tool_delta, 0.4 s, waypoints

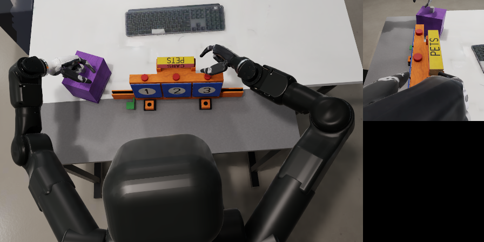R 52 905 487, -83 56 -2, -2 0 100, 45, tips -22 84 169, -23 146 176, -27 102 120, -46 104 116, -64 103 111. L -320 954 465, 74 61 -29, 3 40 92, 44, tips -6 85 166, -5 147 176, 7 100 122, 26 105 118, 44 108 116. Camera 1146, -2 95 31, 100 2 0

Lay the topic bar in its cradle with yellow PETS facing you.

R519523531500498500507t500500500r500500500l500500500 L491471520519483492507t500500500m500500500
